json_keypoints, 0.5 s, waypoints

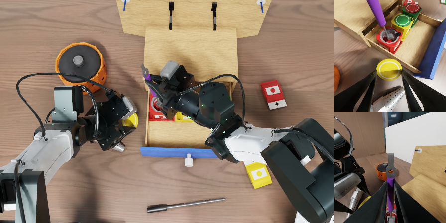R 368 87 166, 57 81 -12, 82 -57 -1, 14. L 299 155 70, 38 -59 -71, -84 -54 1, 51. Camera 11 34 915, 35 2 -94, 1 -100 -2
{"right": {"points": [300.3, -10.7, 180.8, 354.5, 96.7, 166.4, 382.1, 77.4, 165.9]}, "left": {"points": [254.2, 225.9, 155.9, 269.5, 135.4, 70.8, 329.1, 174.1, 70.1]}}

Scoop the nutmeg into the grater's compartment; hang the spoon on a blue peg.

{"right": {"points": [300.7, -10.3, 174.2, 360.3, 93.1, 158.5, 376.7, 81.7, 158.1]}, "left": {"points": [254.2, 225.9, 155.8, 271.1, 136.4, 70.7, 327.5, 173.0, 70.0]}}
